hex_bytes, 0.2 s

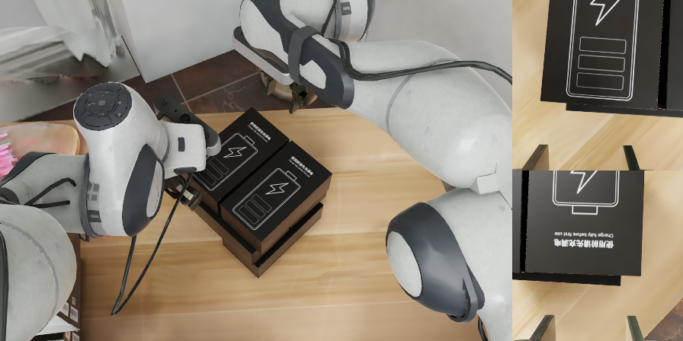R 47 954 655, -12 98 -12, -73 -1 68, 54. L -133 959 472, 14 98 16, 75 0 -66, 57. Camera 1166, 0 88 47, 100 0 0

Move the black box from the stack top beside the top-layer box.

8208057958048077FB00082580078A80E7FF813002
